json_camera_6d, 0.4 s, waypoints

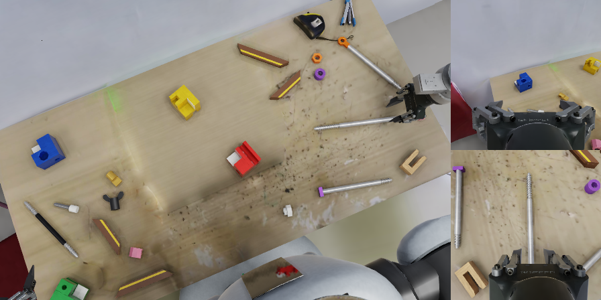R 441 -98 1217, -27 22 94, -10 -97 20, 39. L -449 241 941, -4 -67 74, 100 -4 1, 102. Camera 1239, 0 -22 -98
{"right": {"position": [0.441, -0.098, 1.217], "rotation": [-0.959, 0.039, -0.281, -0.099, -0.974, 0.202], "gripper": 0.039}, "left": {"position": [-0.449, 0.241, 0.941], "rotation": [-0.023, -0.742, -0.670, 0.999, -0.042, 0.013], "gripper": 0.102}}

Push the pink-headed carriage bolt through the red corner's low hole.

{"right": {"position": [0.427, -0.083, 1.271], "rotation": [-0.962, 0.063, -0.264, -0.121, -0.970, 0.210], "gripper": 0.039}, "left": {"position": [-0.449, 0.241, 0.941], "rotation": [-0.023, -0.742, -0.670, 0.999, -0.042, 0.013], "gripper": 0.102}}
